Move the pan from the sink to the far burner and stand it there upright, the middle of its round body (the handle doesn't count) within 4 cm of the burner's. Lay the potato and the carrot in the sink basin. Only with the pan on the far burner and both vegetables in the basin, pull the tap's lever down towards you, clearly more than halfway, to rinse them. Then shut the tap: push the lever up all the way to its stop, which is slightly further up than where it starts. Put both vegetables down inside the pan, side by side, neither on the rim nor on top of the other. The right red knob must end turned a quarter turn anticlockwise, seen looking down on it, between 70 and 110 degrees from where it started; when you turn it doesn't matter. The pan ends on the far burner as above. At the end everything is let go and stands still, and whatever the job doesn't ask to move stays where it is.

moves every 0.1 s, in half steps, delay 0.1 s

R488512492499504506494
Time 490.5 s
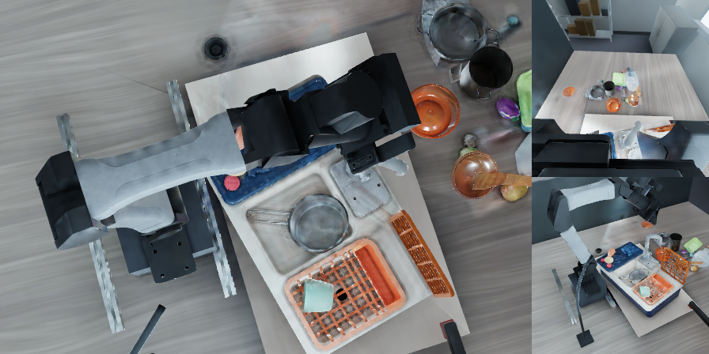C582 R537803312574563523527503404074

R479522483498508511494
R449552464498520525480
R426578446496530537485
R402608427494540550476
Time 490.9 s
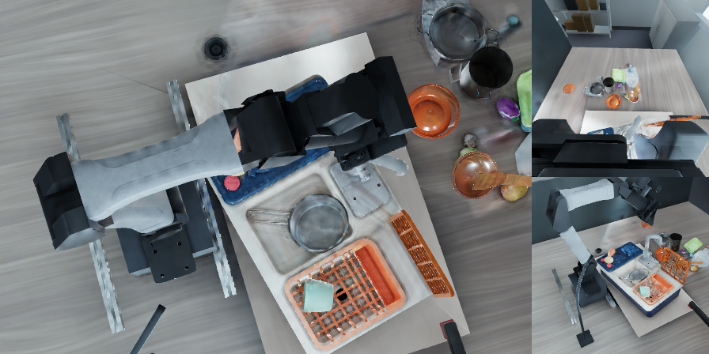C582 R530806309569570520523504403042

R397626418493548556491
R388634414494552560489
R384634414494554560505
R400640426494546550500
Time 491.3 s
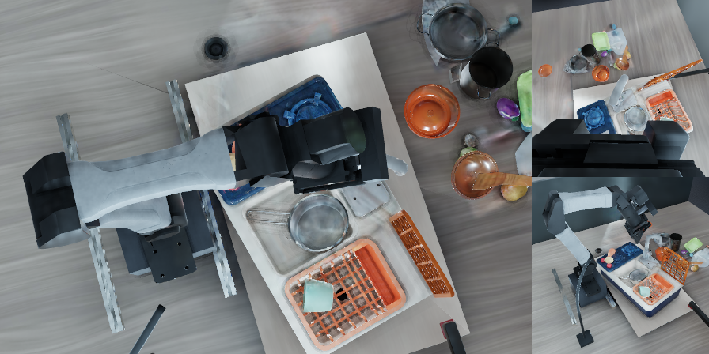C582 R514824296547588502498504400029

R417646441495536541500
R441650461495524527500
R455652475495516521500
R463626486497510519500
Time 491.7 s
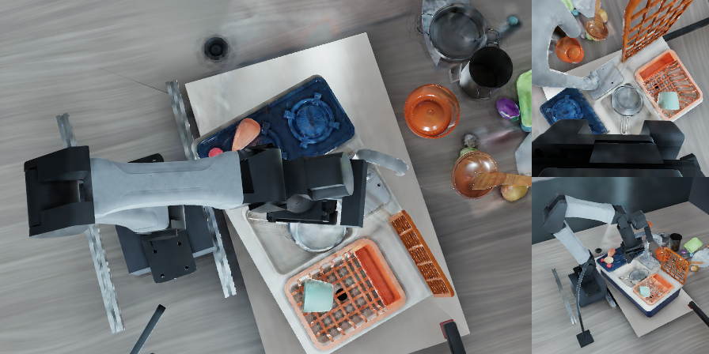C582 R507846290537593496484502401030

R459600487497508519500
R468560489498506513500
R470538489498506513500
R470526491498506513500
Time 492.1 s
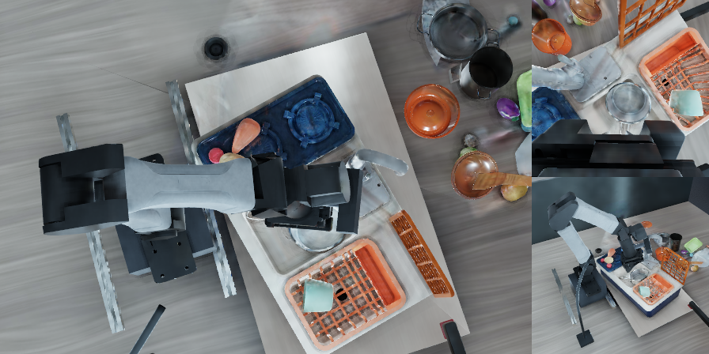C582 R506855290534594495483501401030

R472524491498504511500
R472524493498504511500
R472524493498504511500
R477520494498504511500
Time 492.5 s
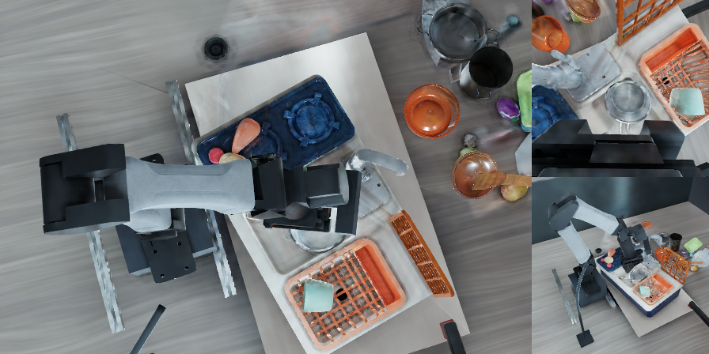C582 R504857289532595495483500402030

R487512494499504506500
R493504497
R496502499
hold
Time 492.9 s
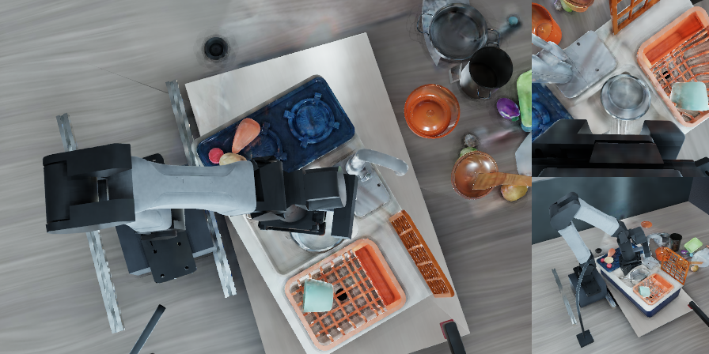C582 R503858289529595494481499402030

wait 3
R500502498500500498500
R499502494
R500508490501502494500
R504510489501502492500
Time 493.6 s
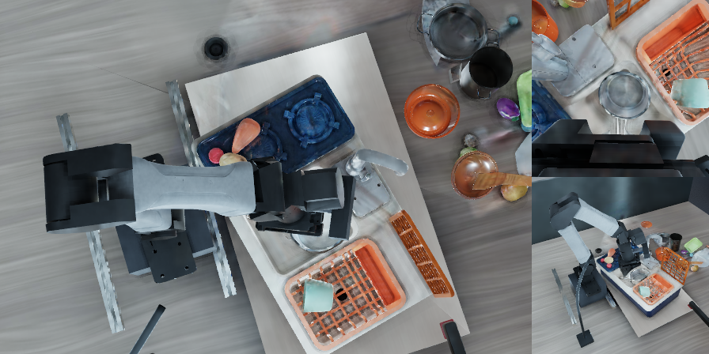C582 R502859288529596493480499402030

R505518491501500492500
R505524493501498492500
R503526495501496494500
R500526498
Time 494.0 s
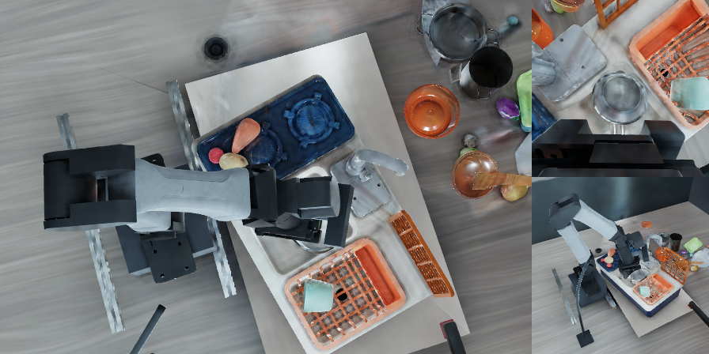C582 R502864286533594492477500403030

R498520500
R500514502
R500508502
R502504502
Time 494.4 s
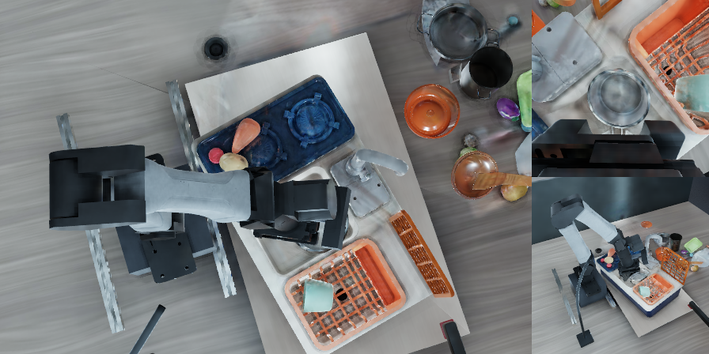C582 R502866286533594492477500403030

hold
R504500501
R505500503
R505500503
R503500504
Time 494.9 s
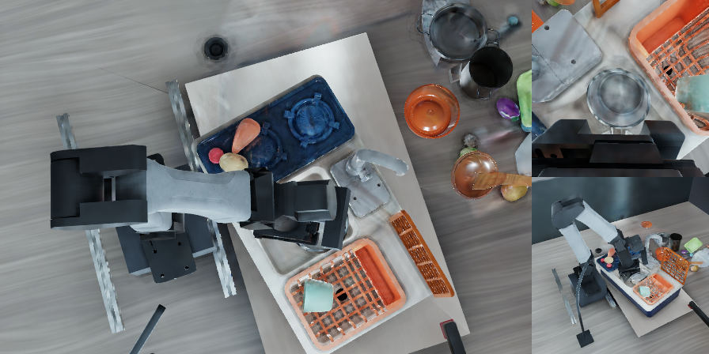C582 R502867286533594492478500403030

hold
hold
R502498502502500500495
R502498502502500500495
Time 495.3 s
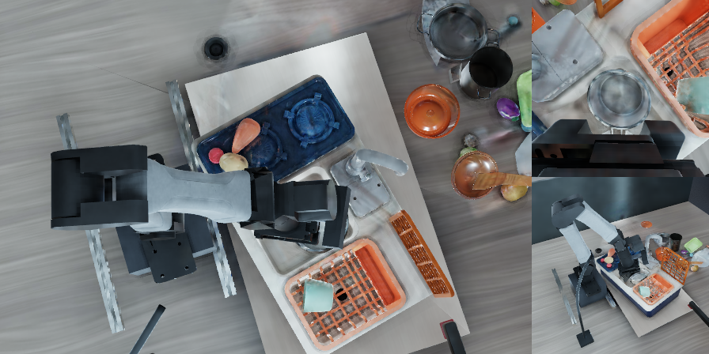C582 R502867286533594493479500402029

R502498502500500500495
hold
hold
hold
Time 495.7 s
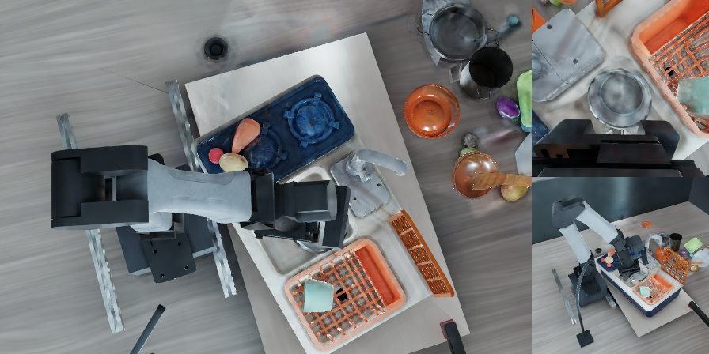C582 R502867286533594493479500402024

hold
R502498500500500500495
R502498500500500500495
R502498500500500500495
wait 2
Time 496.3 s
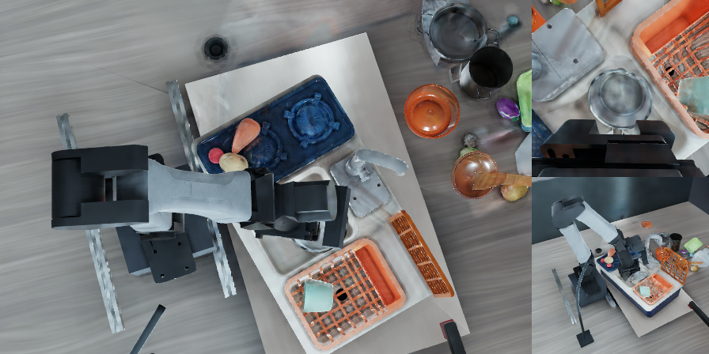C582 R502867286533594494479501402018

hold
hold
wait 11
R502494500
R502488500
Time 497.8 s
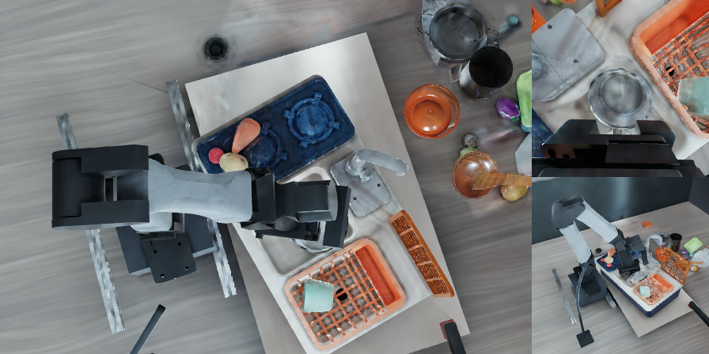C582 R502867286532594494479500402018

R502468500
R504448501
R513422502501500492500
R515408504500500490500
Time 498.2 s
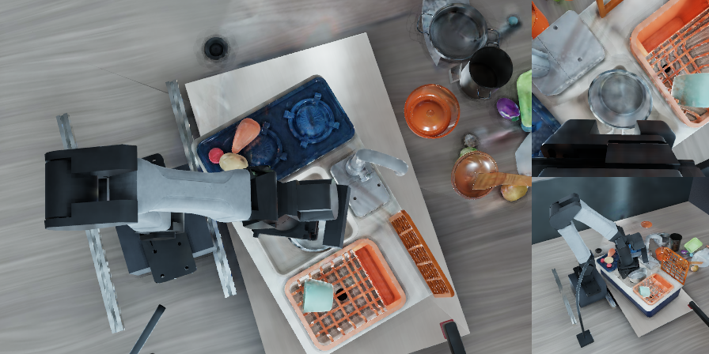C582 R500860286529596494479500402018

R508404523507504495500
R499406541512508500500
R490428563517512505500
R485448578521516506500
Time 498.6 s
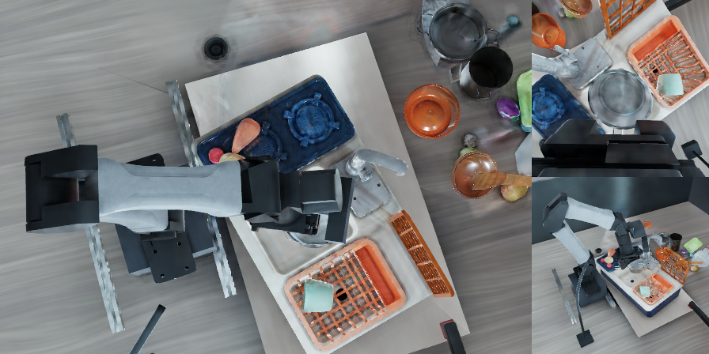C582 R499844290525597495477501403018

R481464578524518508500
R480470583524522512500
R481472589524524512500
R484476584522524512500
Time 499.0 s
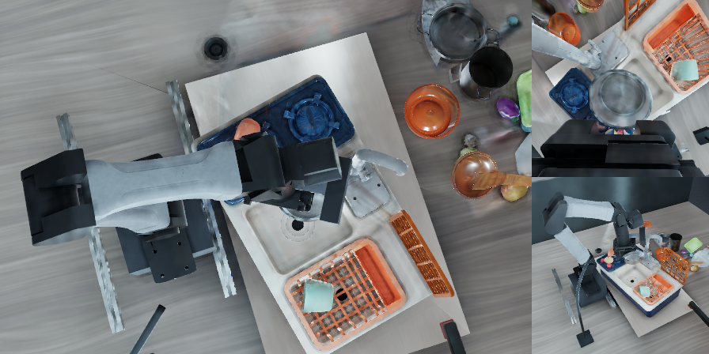C582 R496839302519598504471509405018

R492484587520526511500
R503488591516526509500
R508490594514526508500
R519496590509528505500
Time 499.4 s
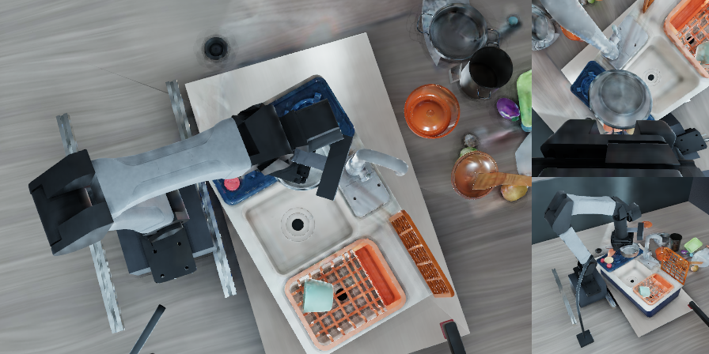C582 R495837313515599509464514408018

R524502581507526503500
R524506569504524501500
R519504550502520500500
R515508538502518498500
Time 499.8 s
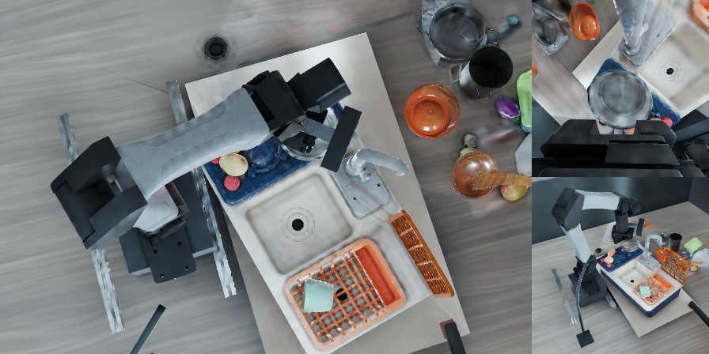C582 R498837326513599511454516412018

R514512532500514498500
R513514526500512498500
R512514520498510498500
R511510518498508498500
